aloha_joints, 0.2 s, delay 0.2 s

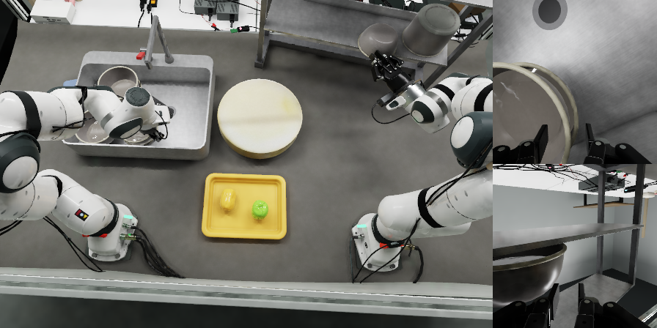R joints -4 2 -9 -146 129 108 25, 610 -466 313, 81 58 7, -59 81 1, 26. L joints -31 -12 9 -162 28 148 -17, 342 408 97, 9 18 -98, -49 -85 -20, 47. Camera -190 7 1220, 35 0 -94, 4 -100 1
[-0.546, -0.207, 0.156, -2.834, 0.485, 2.591, -0.300, 0.52, -0.071, 0.033, -0.158, -2.543, 2.255, 1.876, 0.440, 0.29]

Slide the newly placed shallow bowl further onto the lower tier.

[-0.542, -0.193, 0.157, -2.823, 0.497, 2.596, -0.302, 0.52, -0.066, 0.154, -0.155, -2.388, 2.256, 1.897, 0.473, 0.29]
